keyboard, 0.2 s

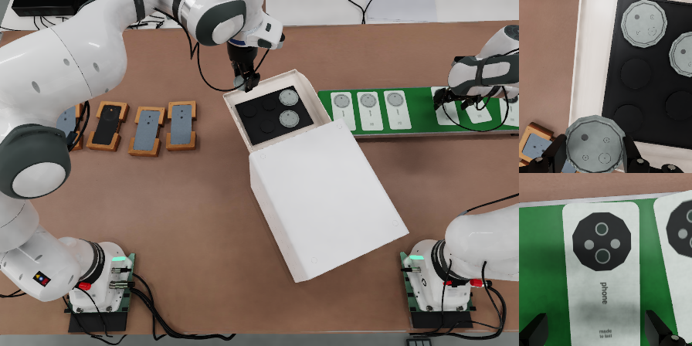R 659 971 606, 3 100 1, 100 -3 -3, 89. L -58 725 546, -5 100 -1, 50 2 -87, 54. Camera 1047, -2 94 35, 100 2 0

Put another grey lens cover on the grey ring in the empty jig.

R> d6 f9 L> a56 f9 w4 q5 x11
